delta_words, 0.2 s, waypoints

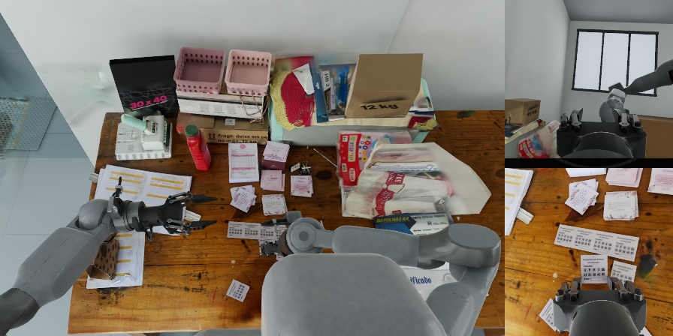R 63 1245 411, -26 94 19, 95 23 20, 49. L -85 930 408, 99 -17 4, 2 -8 -100, 61. Camera 1297, 1 87 49, 100 -1 0

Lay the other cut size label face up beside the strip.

R left 7 down 10 away 4 tipnear 7 cw 7 tipright 7 close 7 L left 6 up 4 tipaway 0 open 1
